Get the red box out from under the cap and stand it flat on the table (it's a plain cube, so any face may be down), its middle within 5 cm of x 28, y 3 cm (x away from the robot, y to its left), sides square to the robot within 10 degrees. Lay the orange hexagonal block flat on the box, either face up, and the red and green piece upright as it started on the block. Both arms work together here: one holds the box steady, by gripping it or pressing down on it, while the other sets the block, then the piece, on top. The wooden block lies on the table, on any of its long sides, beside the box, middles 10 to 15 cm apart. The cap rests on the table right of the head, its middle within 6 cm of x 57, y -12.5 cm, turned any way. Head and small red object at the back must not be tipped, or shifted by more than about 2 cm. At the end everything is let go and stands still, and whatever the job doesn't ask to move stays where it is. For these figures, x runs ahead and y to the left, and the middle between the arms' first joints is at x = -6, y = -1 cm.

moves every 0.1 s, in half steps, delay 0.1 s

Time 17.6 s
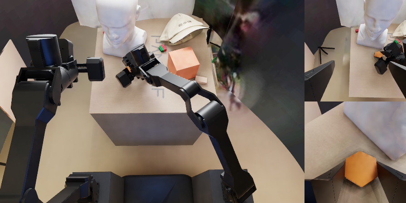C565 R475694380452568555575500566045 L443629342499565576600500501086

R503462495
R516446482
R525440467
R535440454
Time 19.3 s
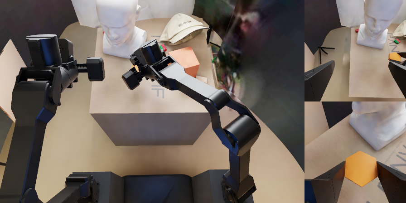C565 R485673367452568556575500566045 L443629342499565576600500501086

R583478495500516500500
R618474487500522500500
R644474474500528500500
R658482457498532501500
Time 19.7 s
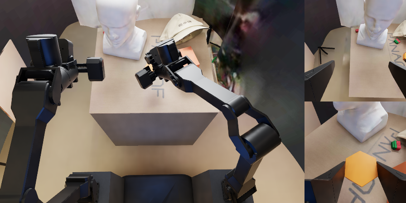C565 R506668364460568561584500555045 L443629342499565576600500501086

R661492442498534501500
R657500433500534500500
R643512426500534500500
R622520428500530500500
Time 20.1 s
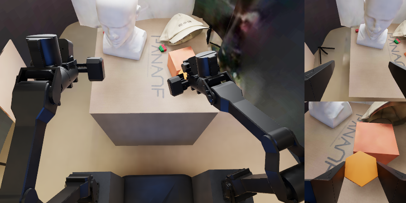C565 R538667350476568569594500534045 L443629342499565576600500501086

R598524434500526500500
R571522448500520500500
R542516466500512500500
R514506486
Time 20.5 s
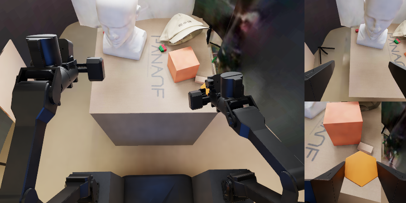C565 R553670339486568572598500520045 L443629342499565576600500501086

hold
hold
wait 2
L504500505
L513498520500502500500
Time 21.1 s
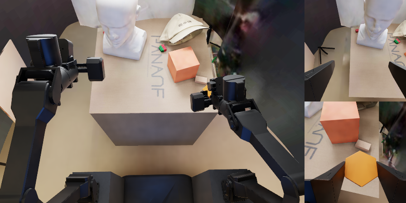C565 R553671339486568572598500519045 L443629342499565576600500501086

L528496541500506500500
L546496563500506500500
L566500578500508500500
L583506590500510500500
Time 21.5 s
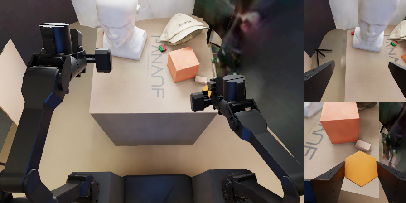C565 R553671339486568572598500519045 L451629353502565576600500497086

L603514597502512499500
L623524599502512499500
L641536595502512499500
L653548582502512499500
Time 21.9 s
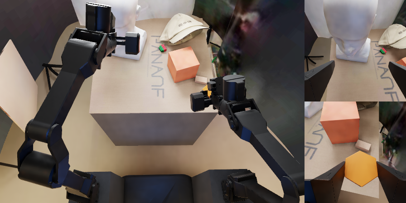C565 R553670339486568572598500519045 L475635373509565575599500488086

L662556570503512500500
L665564555503512500500
L661568537502512499500
L650572520502512499500
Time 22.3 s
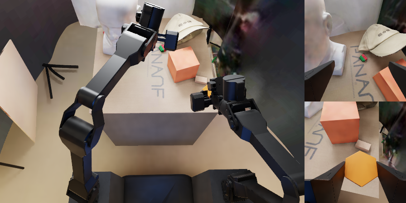C565 R553670339486568572598500519045 L508648385515564575598501479086

L633566509502510499500
L611558501502508499500
L580544497
L546526496
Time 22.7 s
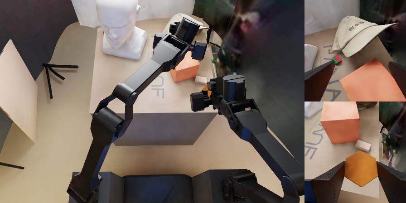C565 R553670339486568572598500519045 L531661385520564574596501473086

L517508499
hold
hold
hold
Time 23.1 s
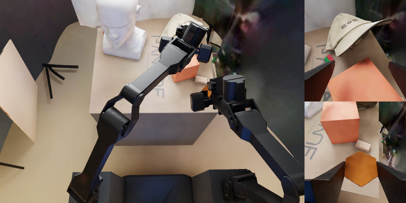C565 R553670339486568572598500519045 L532662385520563575597501474086

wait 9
L505506509502502499486
L509512518502502499486
L512516524
L506520513500500500507
L501526504
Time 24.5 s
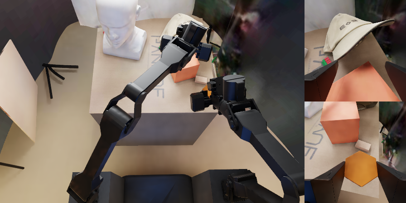C565 R553670339486568572598500519045 L534665389520563575596500474071

L500524500
L500518500
L500518500
L500518500
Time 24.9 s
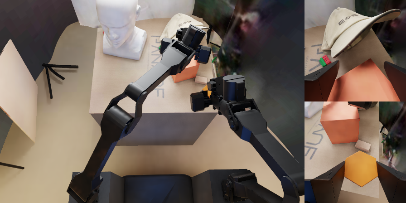C565 R553670339486568572598500519045 L534669389520563575596500474072

L500512500
L500510500
L500510500
L492508491500504500500
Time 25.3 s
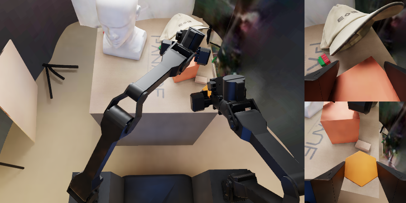C565 R553670339486568572598500519045 L534671389521562575596500474072

L483506483
L480508478498506501500
L480508478498508501500
L478508476500508503500
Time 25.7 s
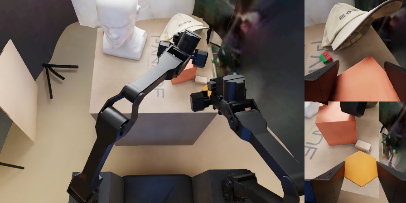C565 R553670339486568572598500519045 L531671385524562575595499470072

L477508478500506503500
L478508476498506501500
L481508479
L481508479498506501500
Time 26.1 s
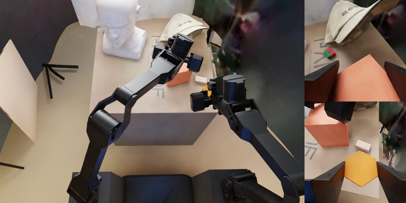C565 R553670339486568572598500519045 L527671381527562574594499466072

L481504479500508503500
L478510476500508503500
L478508476498508501500
L478510476498508501500
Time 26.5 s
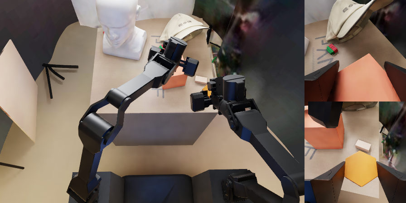C565 R553670339486568572598500519045 L523671377530562573592500461072

L477510478498506501500
L481510477498506501500
L480508478498506501500
L478508476498508501500
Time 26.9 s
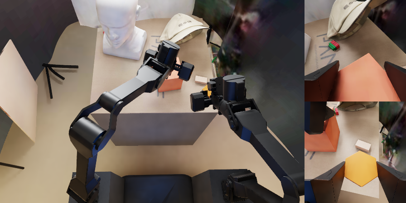C565 R553670339486568572598500519045 L519671373534562571590500457072

L478510476497508503500
L478510476498508504500
L478508476500506503500
L476508476498506501500
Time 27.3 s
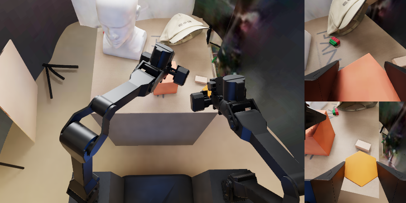C565 R553670339486568572598500519045 L515671369537562569588500452072

L479508481498506501500
L481508479498508501500
L480510475498508501500
L476508476498506501500
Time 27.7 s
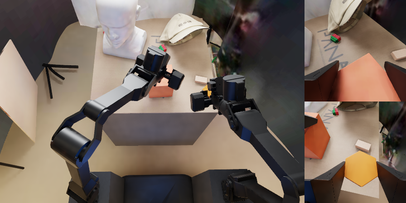C565 R553670339486568572598500519045 L512671365541562567586500448072

L478508476498506501500
L478508476498506501500
L477510475500508503500
L478510479498506501500
